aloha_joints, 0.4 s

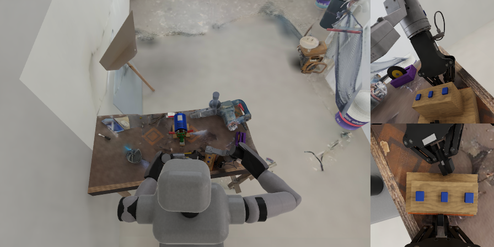R joints 18 52 -44 -103 2 44 52, 351 -170 18, 11 33 -94, 95 -31 0, 10. L joints -11 10 27 -67 26 -35 -48, 386 -86 34, 16 -93 -34, -84 6 -54, 0. Camera -120 -3 1292, 52 3 -85, 1 -100 -3
[-0.183, 0.172, 0.469, -1.173, 0.449, -0.608, -0.844, 0.00, 0.317, 0.904, -0.770, -1.800, 0.031, 0.776, 0.907, 0.14]

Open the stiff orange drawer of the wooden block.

[-0.182, 0.172, 0.469, -1.173, 0.449, -0.608, -0.844, 0.00, 0.251, 0.995, -0.718, -1.817, 0.075, 0.710, 0.896, 0.00]
